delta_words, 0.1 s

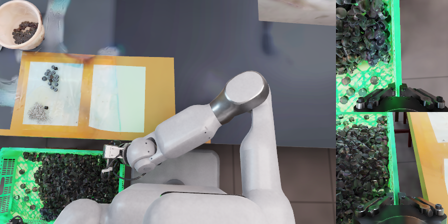R -273 1060 26, -61 79 4, 7 0 100, 6. L -554 1075 -242, -11 99 2, -7 1 -100, 6. Camera 1032, -2 99 17, 100 2 0

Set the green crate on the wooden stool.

R left 3 down 46 near 18 cw 2 close 6 L left 18 down 45 away 1 cw 2 close 6
